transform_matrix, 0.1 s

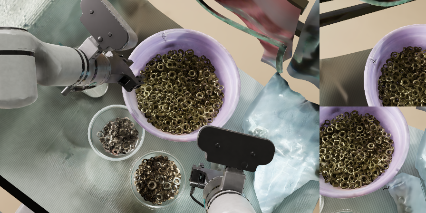R 313 -222 167, 28 12 -95, 38 -93 -1, 39. L 392 21 160, 45 -15 -88, -31 -95 0, 38. Camera 227 -156 800, 20 14 -97, 57 -82 1
right matrix: 0.883 0.378 0.278 0.313 0.359 -0.926 0.119 -0.222 0.302 -0.005 -0.953 0.167; gripper: 0.039
left matrix: 0.838 -0.305 0.453 0.392 -0.268 -0.952 -0.145 0.021 0.476 0.000 -0.880 0.160; gripper: 0.038

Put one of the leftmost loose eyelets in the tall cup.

right gripper: 0.038
left matrix: 0.845 -0.307 0.438 0.392 -0.274 -0.952 -0.137 0.017 0.459 -0.004 -0.888 0.157
